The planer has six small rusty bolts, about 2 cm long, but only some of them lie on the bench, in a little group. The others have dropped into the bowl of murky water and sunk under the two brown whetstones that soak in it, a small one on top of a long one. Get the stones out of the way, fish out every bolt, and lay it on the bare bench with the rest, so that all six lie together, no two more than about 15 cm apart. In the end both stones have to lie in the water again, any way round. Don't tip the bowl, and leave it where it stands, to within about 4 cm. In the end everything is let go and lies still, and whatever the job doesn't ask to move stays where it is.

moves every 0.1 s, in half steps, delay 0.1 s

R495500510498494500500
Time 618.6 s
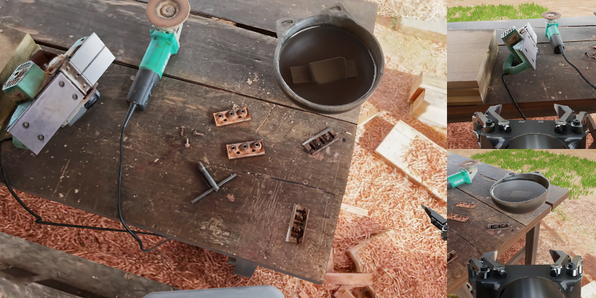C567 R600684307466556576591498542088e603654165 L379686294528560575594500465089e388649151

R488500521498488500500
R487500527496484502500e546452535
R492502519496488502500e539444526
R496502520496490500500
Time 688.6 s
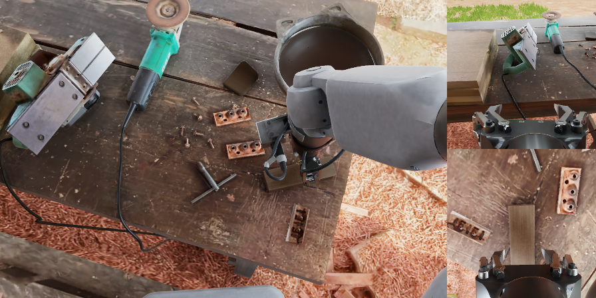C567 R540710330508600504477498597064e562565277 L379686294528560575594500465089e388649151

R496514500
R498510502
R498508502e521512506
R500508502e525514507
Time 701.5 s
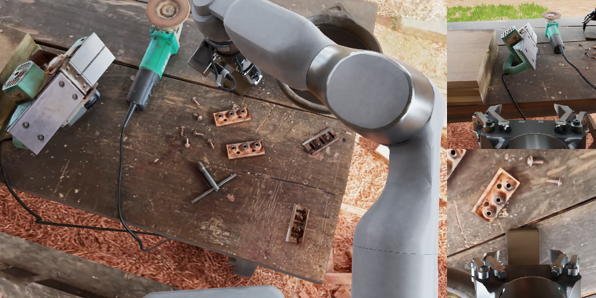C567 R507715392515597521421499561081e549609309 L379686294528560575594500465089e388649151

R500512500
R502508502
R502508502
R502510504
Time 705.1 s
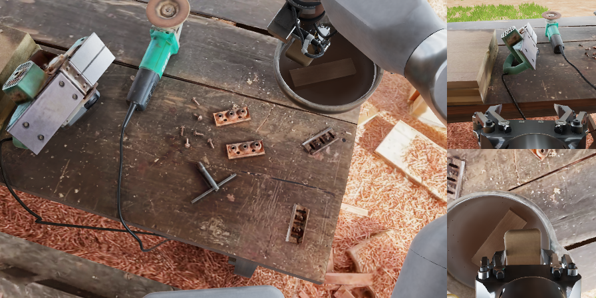C567 R551698393514596523420498560060e573595298 L379686294528560575594500465089e388649151

R538540480e527512493
R501508494
R494500501
R498498502
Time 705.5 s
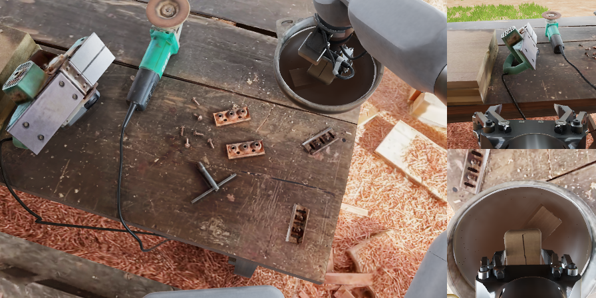C567 R556703390513597522419498559060e580598296 L379686294528560575594500465089e388649151

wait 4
R498504502
R498508502
R498510500
R500510500
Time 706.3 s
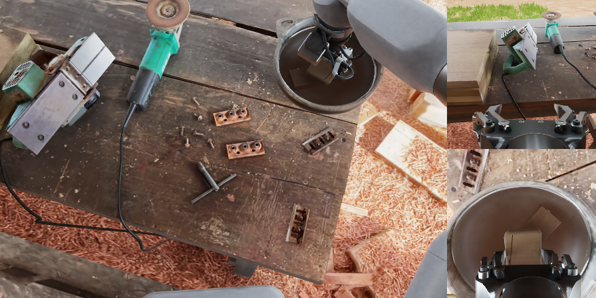C567 R556704391513597522419498559060e580598296 L379686294528560575594500465089e388649151

R500510500
R500510500
R500506500498500500523
R500502500498500500523
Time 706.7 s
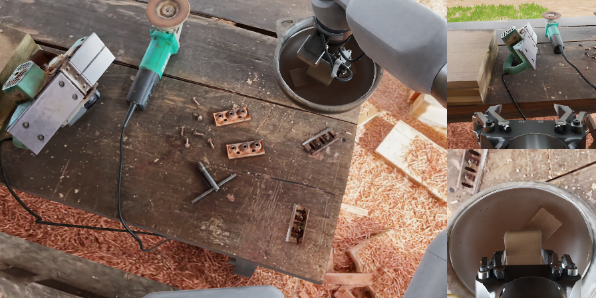C567 R556706391513597522419498558062e580599297 L379686294528560575594500465089e388649151

R502500500500500500518
R500502498500500500505
hold
hold
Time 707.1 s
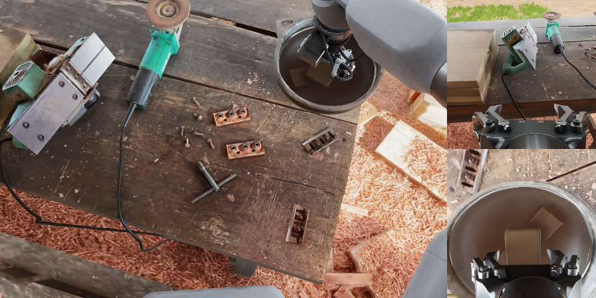C567 R556705391513597522419498558081e580597295 L379686294528560575594500465089e388649151

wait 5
R510452499e507482487
R529362493e522452462
R530330497e527444453
R513396507e515468471
R500478502
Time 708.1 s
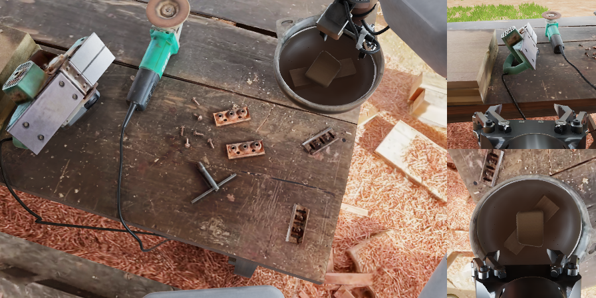C567 R561682390513597522419498559081e583591291 L379686294528560575594500465089e388649151

R498504498
hold
hold
hold
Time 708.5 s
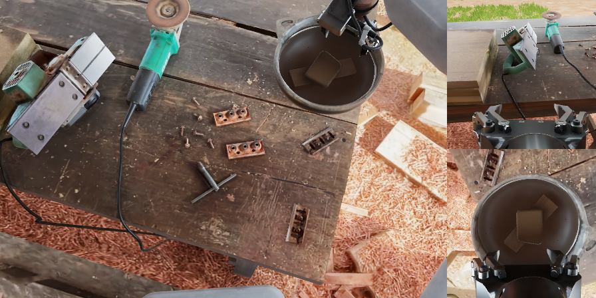C567 R561682389513597522419498559081e583591290 L379686294528560575594500465089e388649151

hold
hold
hold
hold
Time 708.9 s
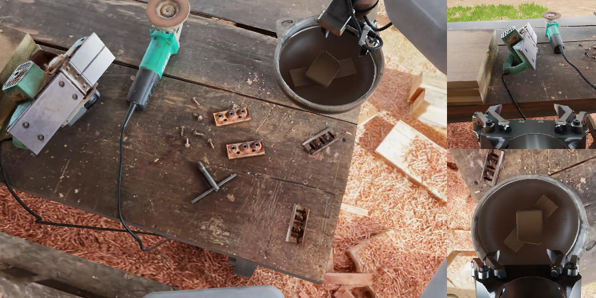C567 R561682389513597522419498559081e583591290 L379686294528560575594500465089e388649151

hold
hold
hold
hold
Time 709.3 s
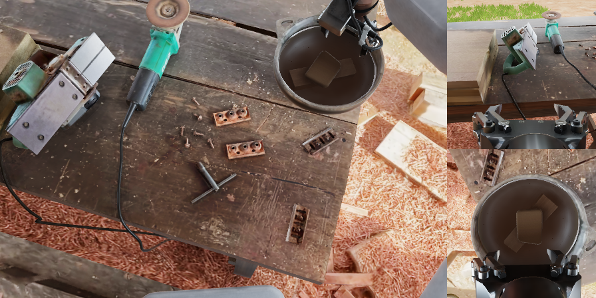C567 R561682389513597522419498559081e583591290 L379686294528560575594500465089e388649151

hold
hold
hold
hold
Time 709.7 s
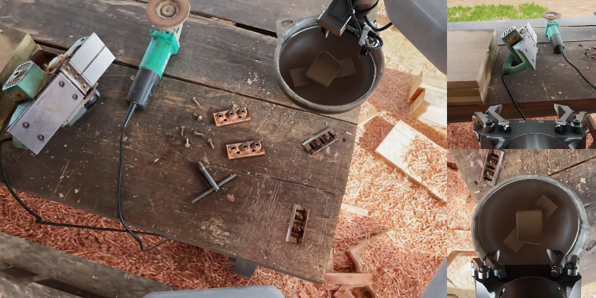C567 R561682389513597522419498559081e583591290 L379686294528560575594500465089e388649151

done
